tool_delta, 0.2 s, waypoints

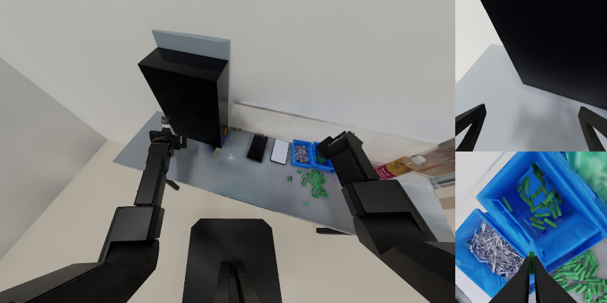R 449 571 316, 10 97 22, 56 13 -82, 5. L -259 509 390, -13 53 84, 98 18 4, 99. Base. Camera 655, 0 86 51, 100 0 0

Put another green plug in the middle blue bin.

R523514523501497504495 L500500500500500500499
